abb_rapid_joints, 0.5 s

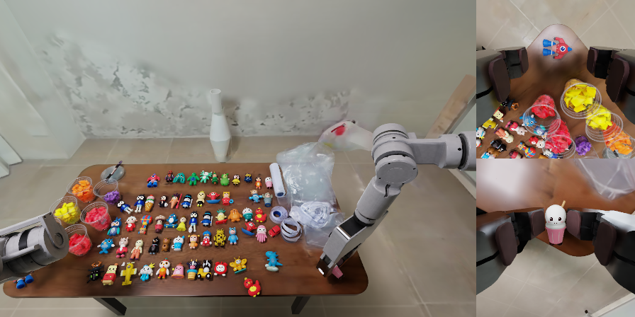R joints 4 61 -20 -99 91 72 38, 357 -295 46, 0 0 -100, 49 -87 0, 33. L joints -129 -80 69 -103 19 143 -98, 357 703 134, -7 7 -99, 72 70 0, 100. Torso joints 314. Base. Camera 60 1 801, 73 0 -68, 0 -100 -1
T_ROB_R: MoveAbsJ [3.6,61.1,-19.6,-99.0,90.5,71.8,38.2], vmax, fine, tool0;
T_ROB_R: g_MoveTo 32.5;
T_ROB_L: MoveAbsJ [-128.8,-79.9,68.7,-102.7,19.0,142.6,-98.0], vmax, fine, tool0;
T_ROB_L: g_MoveTo 99.9;
Set_torso [314.0];
Set_base [0.0,0.0,0.0];

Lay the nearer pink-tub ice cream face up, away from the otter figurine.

T_ROB_R: MoveAbsJ [2.1,62.6,-22.6,-97.4,89.3,68.3,38.5], vmax, fine, tool0;
T_ROB_R: g_MoveTo 32.0;
